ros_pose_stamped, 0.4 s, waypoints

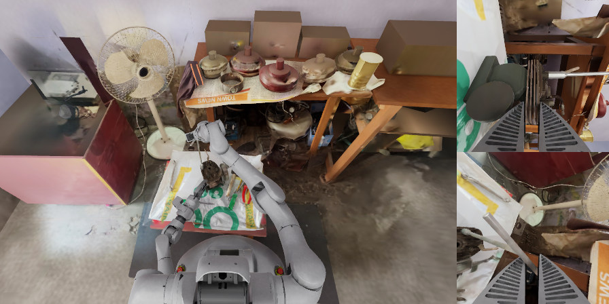R 745 155 407, 64 29 -71, 65 29 70, 20. L 606 150 126, 89 -45 0, 0 0 100, 23. Camera -93 -32 1290, 63 3 -78, 1 -100 -3
right_pose: {position: {x: 0.7453, y: 0.1552, z: 0.4068}, orientation: {x: 0.504, y: 0.776, z: 0.319, w: 0.206}}
right_gripper: {position: 0.0198}
left_pose: {position: {x: 0.6058, y: 0.1495, z: 0.1257}, orientation: {x: 0.603, y: 0.369, z: 0.371, w: 0.602}}
left_gripper: {position: 0.0230}

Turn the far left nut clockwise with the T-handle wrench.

right_pose: {position: {x: 0.7361, y: 0.1511, z: 0.4001}, orientation: {x: 0.601, y: 0.714, z: 0.321, w: 0.162}}
right_gripper: {position: 0.0000}
left_gripper: {position: 0.0000}
